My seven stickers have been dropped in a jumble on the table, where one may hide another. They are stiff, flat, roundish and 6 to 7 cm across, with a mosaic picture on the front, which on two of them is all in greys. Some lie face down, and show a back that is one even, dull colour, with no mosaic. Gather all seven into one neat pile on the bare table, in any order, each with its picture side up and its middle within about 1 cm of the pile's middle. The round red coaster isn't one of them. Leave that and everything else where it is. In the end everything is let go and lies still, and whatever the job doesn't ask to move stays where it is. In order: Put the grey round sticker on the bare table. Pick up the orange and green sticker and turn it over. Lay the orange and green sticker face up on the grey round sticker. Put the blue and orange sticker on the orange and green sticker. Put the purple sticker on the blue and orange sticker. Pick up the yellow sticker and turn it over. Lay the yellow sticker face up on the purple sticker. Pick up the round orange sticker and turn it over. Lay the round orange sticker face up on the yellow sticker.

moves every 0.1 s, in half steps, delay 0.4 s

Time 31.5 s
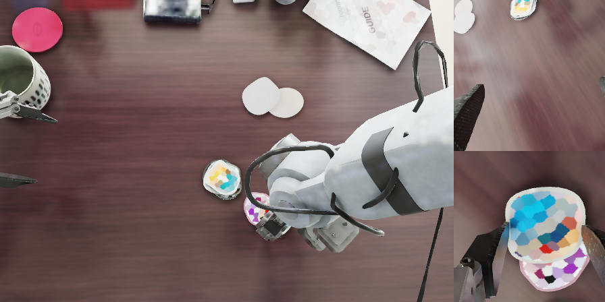C575 R539716275501600499431500428056e577559279 L454678291570571502469534411083e358613213

R440490549e481514520
R445508544
R455514533
R464510527
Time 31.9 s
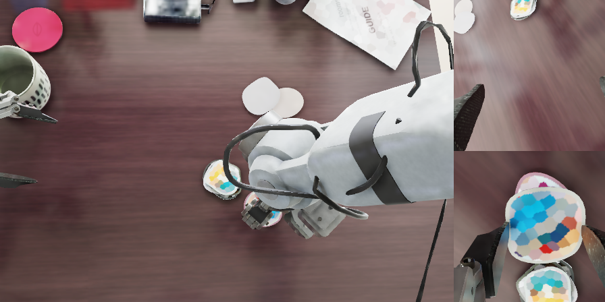C575 R530707281501600499431500427056e573555277 L454678291570571502469534411083e358613213

R477506520e501524516
R486512515e511530519
R487518509
R490518506
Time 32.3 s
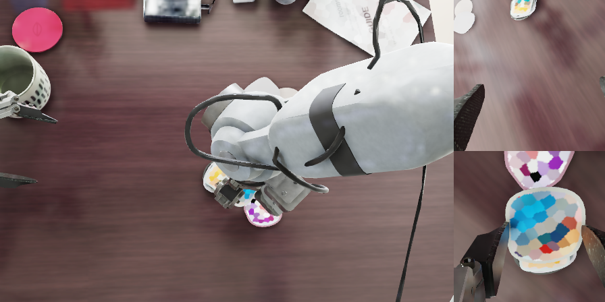C575 R520709288500600500431500427056e569558281 L454678291570571502469534411083e358613213

R492514507
R494512508e509524513
R493512510e512526512
R490514506
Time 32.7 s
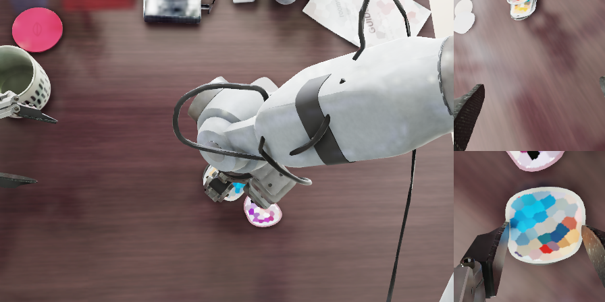C575 R518712290501600500431500427056e568563284 L454678291570571502469534411083e358613213

R493510505
R497506505
R500502504e508508502
hold
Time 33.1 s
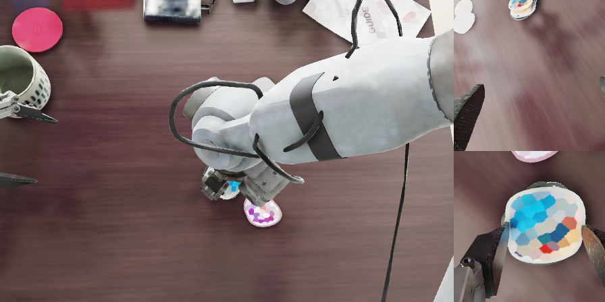C575 R516714291501600500431500427056e569566286 L454678291570571502469534411083e358613213

hold
hold
hold
R500498500500500500515
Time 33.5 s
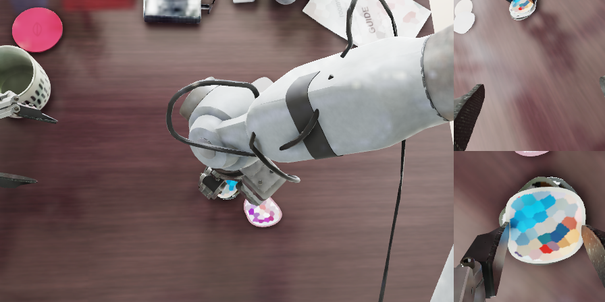C575 R516715291501600500431500427056e569567287 L454678291570571502469534411083e358613213

R500496500500500500515
R507474495500500500512
R514452489
R532458476
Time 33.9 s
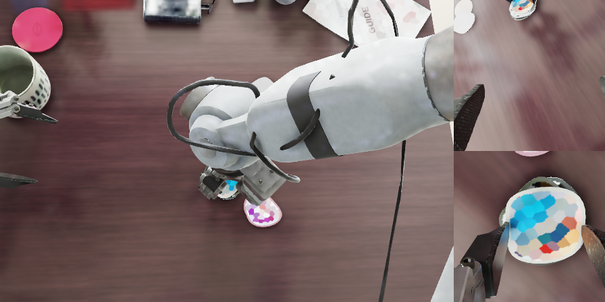C575 R516715291501600500432500427057e570567286 L454678291570571502469534411083e358613213

R545476464
R550490458
R534492472
R527498477e503482484
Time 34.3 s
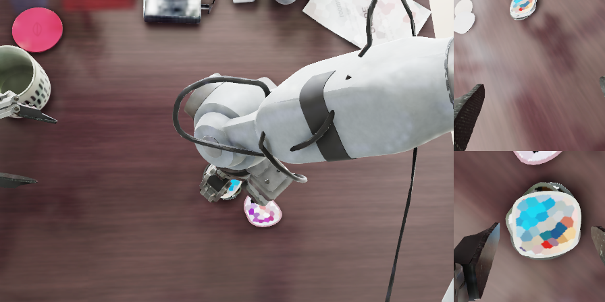C575 R518710290501600500432501427069e572564284 L454678291570571502469534411083e358613213

R525504481e495482488
R525506481
R520504483
R513504487
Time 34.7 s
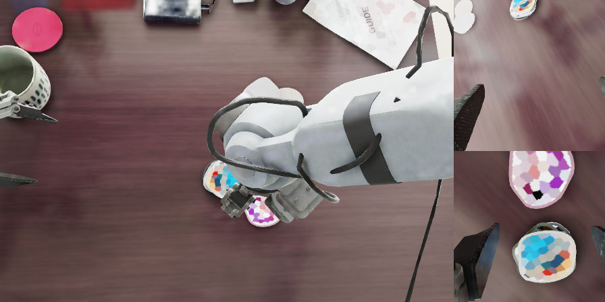C575 R526707284500600500431500427069e580560279 L454678291570571502469534411083e358613213

R512504488e494490495
R512502488e489488495
R514502489
R512502490
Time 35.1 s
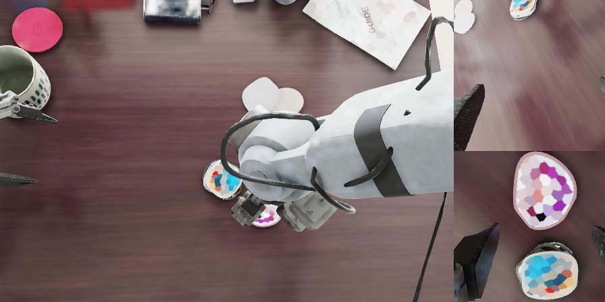C575 R530708281501600500432501427069e580558277 L454678291570571502469534411083e358613213

R506502492
R503500495
hold
hold
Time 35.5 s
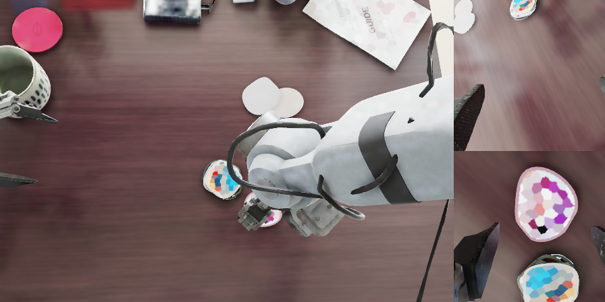C575 R532709279501600500432501427069e579557276 L454678291570571502469534411083e358613213

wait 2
R498512499
R498524499
R501528498
R503522499
R502518501
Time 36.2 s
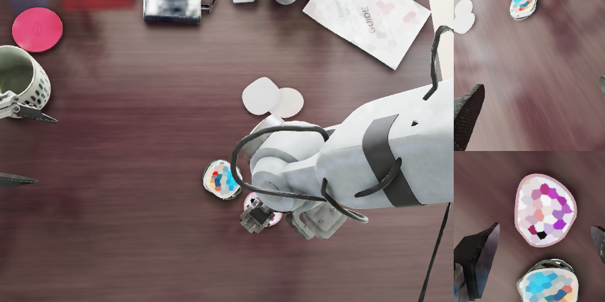C575 R532710279500600500431500427069e579558277 L454678291570571502469534411083e358613213

R502518501
R502518501
R503516499
R503512499
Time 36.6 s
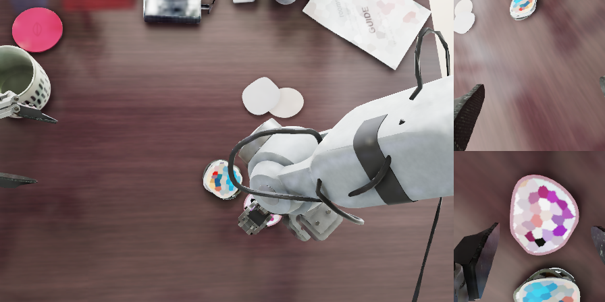C575 R532714279500600500432500427069e578561280 L454678291570571502469534411083e358613213

R502508501
R501504503
hold
hold
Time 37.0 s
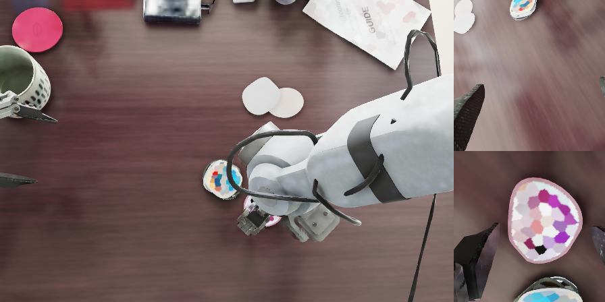C575 R532717278500600500431500427069e578563281 L454678291570571502469534411083e358613213

hold
R502502501500500500480
R500502500500500500480
R500500500500500500485
R500500500500500500495
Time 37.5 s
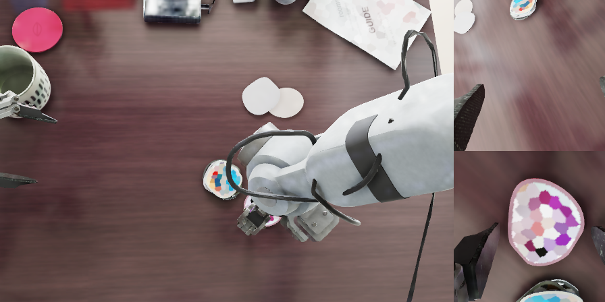C575 R533717279500600500431500427069e578564282 L454678291570571502469534411083e358613213

R500500500500500500495
R500500500500500500495
R500500500500500500505
hold
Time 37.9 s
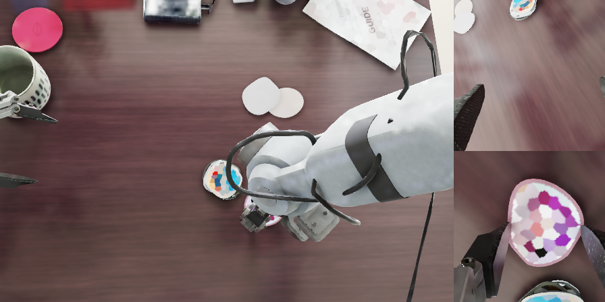C575 R533717279501600500432500427055e577563281 L454678291570571502469534411083e358613213

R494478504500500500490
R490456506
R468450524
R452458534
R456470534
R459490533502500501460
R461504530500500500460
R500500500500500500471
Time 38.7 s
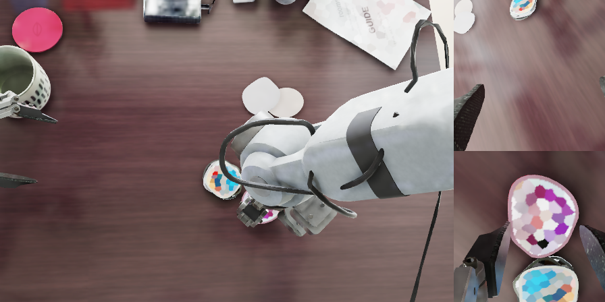C575 R528709282501600499431500427047e576559279 L454678291570571502469534411083e358613213

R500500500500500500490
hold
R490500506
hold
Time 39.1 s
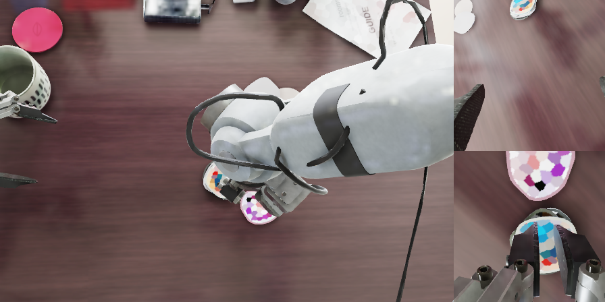C575 R522708287501600500431501427005e571558280 L454678291570571502469534411083e358613213

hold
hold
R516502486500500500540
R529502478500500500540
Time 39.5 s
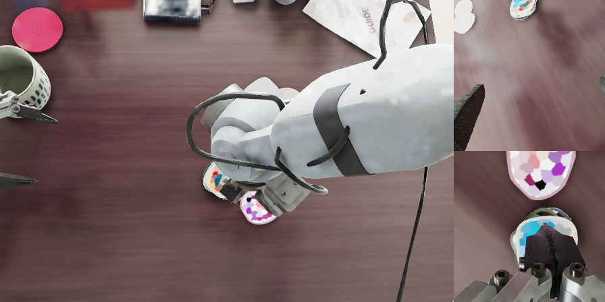C575 R522708287501600500431501427002e571558280 L454678291570571502469534411083e358613213

R529502477498500499540
R522500482500500500539
R520498486500500500527
R519498485500500500515
R514500489
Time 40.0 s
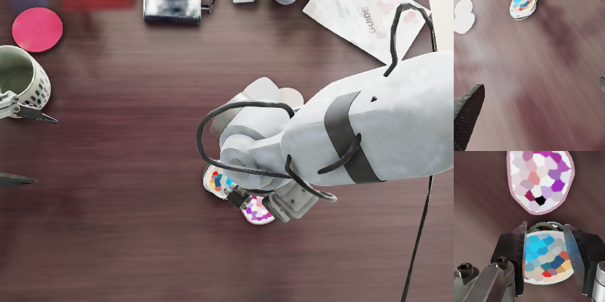C575 R526709284501600500431501427042e574558279 L454678291570571502469534411083e358613213

R514500489
R513500491
R513500491
R511500492
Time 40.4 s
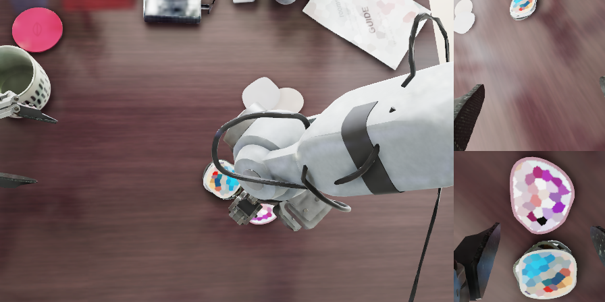C575 R529709281501600500431500427068e576558278 L454678291570571502469534411083e358613213

R507498495
hold
hold
hold
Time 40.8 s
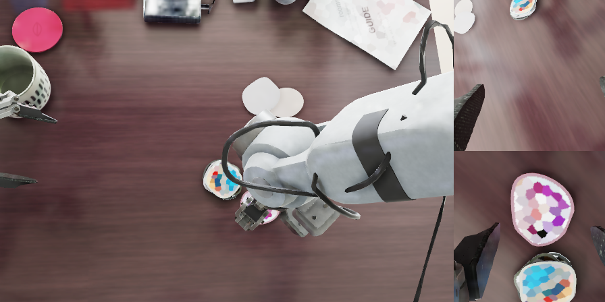C575 R531709279501600500431500427069e578557277 L454678291570571502469534411083e358613213

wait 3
R501514503
R499524502
R501528498
R501522498
R503518499
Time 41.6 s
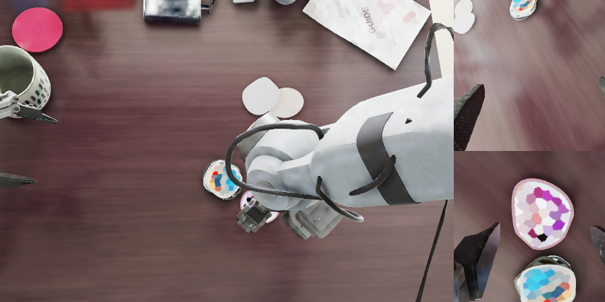C575 R532709279501600500431501427069e579558277 L454678291570571502469534411083e358613213

R500518500
R500518500
R500516500
R501514498e510516507
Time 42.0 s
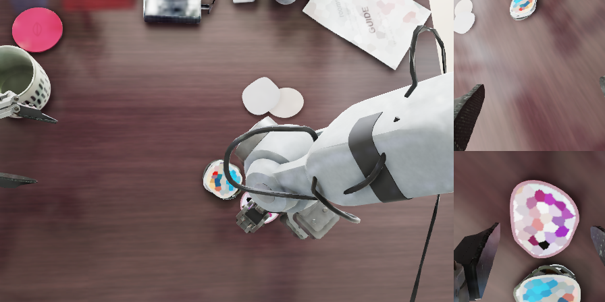C575 R532714279501600500431501427069e577561280 L454678291570571502469534411083e358613213

R500508500e509512504
R498504499
hold
hold
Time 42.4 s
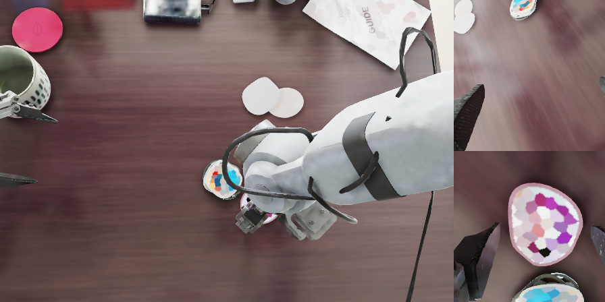C575 R532717279501600500431501427069e577563282 L454678291570571502469534411083e358613213

hold
hold
hold
R498500499499500502480
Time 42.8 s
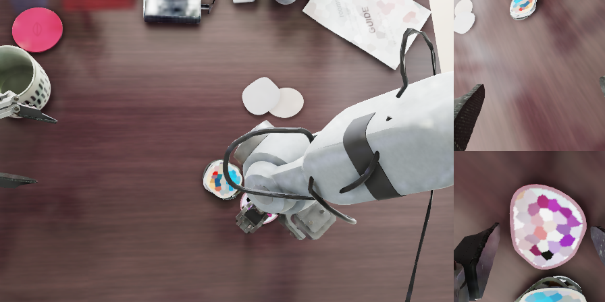C575 R532717279501600500431501427069e578565282 L454678291570571502469534411083e358613213

R498500499499500502480
R501500498500500500486
R501500498500500500495
R500500500500500500495
R500500500500500500495
R501500498500500500505
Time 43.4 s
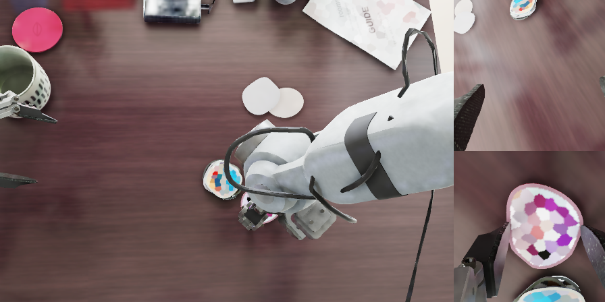C575 R532717279500600500431500427055e578564282 L454678291570571502469534411083e358613213

hold
R496478503500500500490
R493458505
R467448526
R447452541
R441476547
R453498541
R464508527
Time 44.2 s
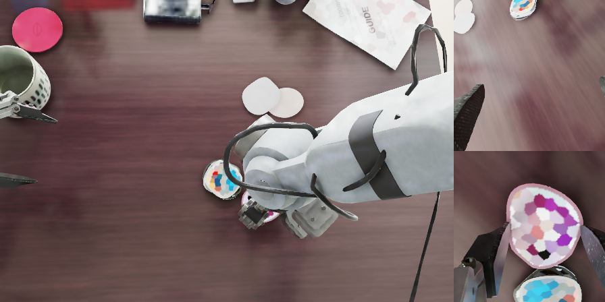C575 R530711280501600499431500428055e577561280 L454678291570571502469534411083e358613213

R470508521
R480504514
R487508509
R490514506e505522513
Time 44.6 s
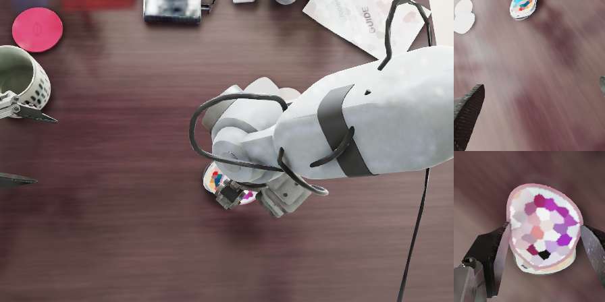C575 R521709288501600500431501427055e572559281 L454678291570571502469534411083e358613213

R491516505e508526515
R491514505
R491512505
R492512507
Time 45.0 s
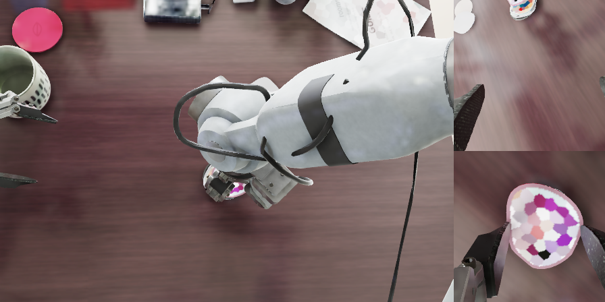C575 R518711290501600500432501427055e569562283 L454678291570571502469534411083e358613213

R495510506
R496504504e508514506
R496502503e510510503
R496500503
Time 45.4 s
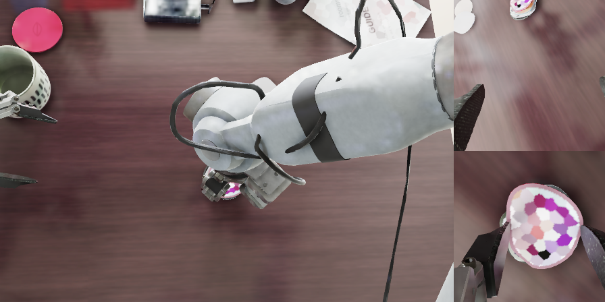C575 R517713290501600499431500427055e569565285 L454678291570571502469534411083e358613213

hold
hold
R499498502500500500531
R499498502500500500531
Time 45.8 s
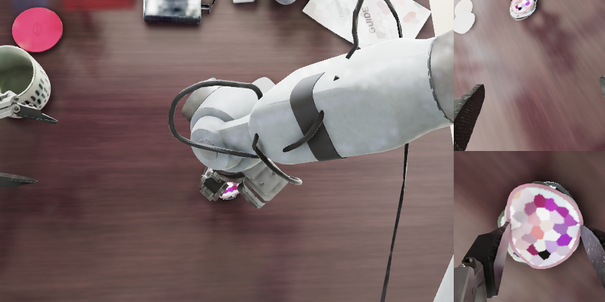C575 R516714290501600500431500427055e570567286 L454678291570571502469534411083e358613213

R505478513500500500524
R511460523500500500507
R517460551
R525472563
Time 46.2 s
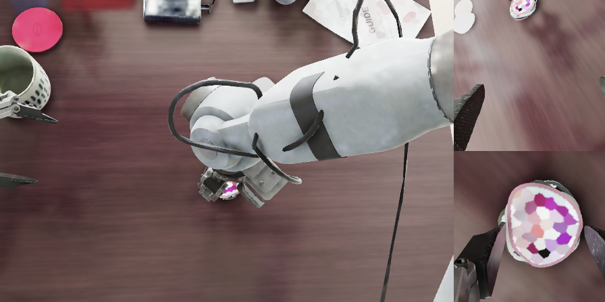C575 R516714291501600500431500427077e571566286 L454678291570571502469534411083e358613213

R525482562
R527492562e495484491
R530498566e482484496
R536498571
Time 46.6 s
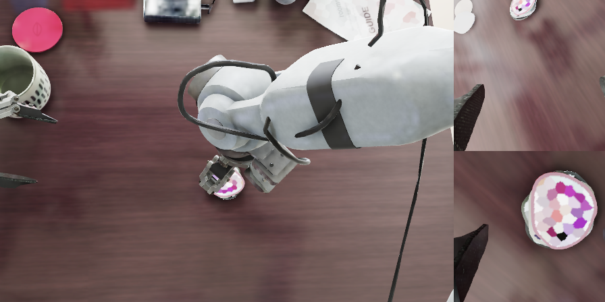C575 R520708298501600499432500427084e573563283 L454678291570571502469534411083e358613213

R534502570
R529506563e479498505
R527508554e464490505
R524502545
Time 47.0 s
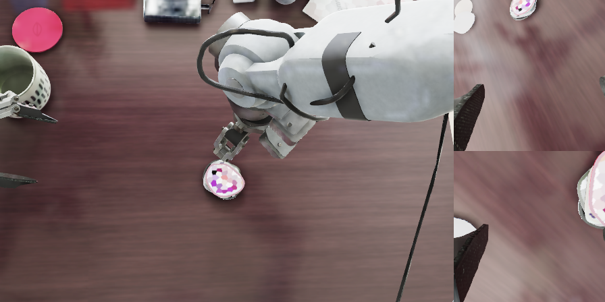C575 R525706310501600500432500427084e573562282 L454678291570571502469534411083e358613213

R519502538
R513504529e474496503
R512506521e467492504
R514502522
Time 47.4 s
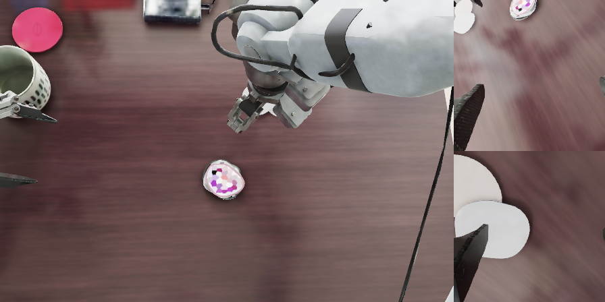C575 R530707321500600500432500427084e570562283 L454678291570571502469534411083e358613213

R513500520
R508502515
R508504511e481498502
R508504511e477496502
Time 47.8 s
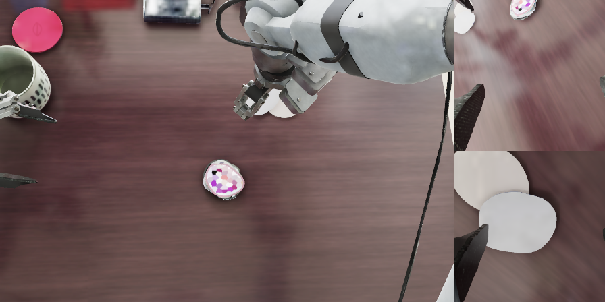C575 R532708326500600500432500427084e567562284 L454678291570571502469534411083e358613213

R507502512
R505498509
hold
hold
